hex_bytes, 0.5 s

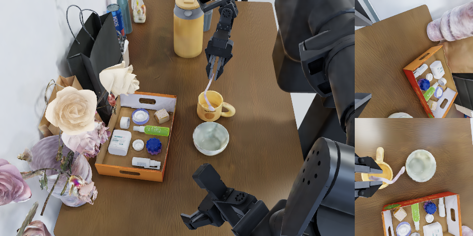R 114 736 759, -17 92 -36, -96 -7 27, 14. L 35 799 338, -55 71 44, 62 0 78, 106. Camera 950, -1 79 61, 100 1 0

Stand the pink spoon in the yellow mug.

6B18337757F37277D2FFF80080080080080080002A
